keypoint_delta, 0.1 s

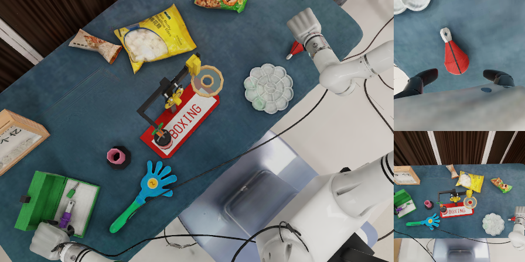R 355 989 504, 24 97 4, -42 6 91, 67, tips -1 88 132, -12 146 148, -18 69 92, -34 75 80, -51 77 69. L -407 1030 -101, 1 94 34, -94 -10 32, 32, tips -1 96 121, 17 126 146, 20 69 88, 37 74 78, 53 77 69. Camera 1052, 1 98 19, 100 -1 0

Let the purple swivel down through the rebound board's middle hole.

R506498480506508533483488537i500500500 L500500500531503489469497510t498504493i500490498
